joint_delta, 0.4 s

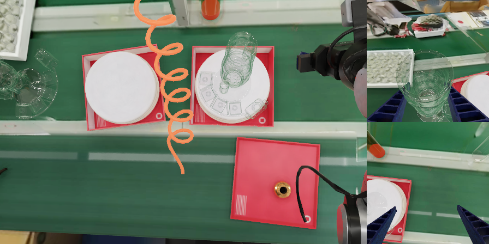R joints -47 -18 -7 -97 -16 102 -87, 535 -235 238, 54 5 -84, 12 -99 2, 103. L joints -8 57 32 -89 73 59 113, 493 530 320, 86 -7 -50, -9 -100 0, 60. Camera 306 7 852, 12 10 -99, 2 -99 -10

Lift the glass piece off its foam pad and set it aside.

L496434465579505437612481
